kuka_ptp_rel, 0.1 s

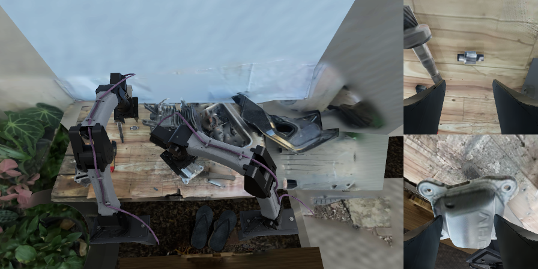R joints 60 114 104 -70 7 18, 200 33 127, 19 9 -98, 66 -75 6, 63. L joints 0 124 109 -57 -2 -4, 464 300 87, 32 3 -95, 7 -100 -1, 58. Camera -122 -17 925, 50 -2 -86, -4 -100 0

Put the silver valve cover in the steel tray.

R: PTP_REL {A1 -1.49, A2 -2.49, A3 -2.52, A4 0.12, A5 0.09, A6 -0.66}
R: GRIP(32.4)
L: GRIP(59.1)
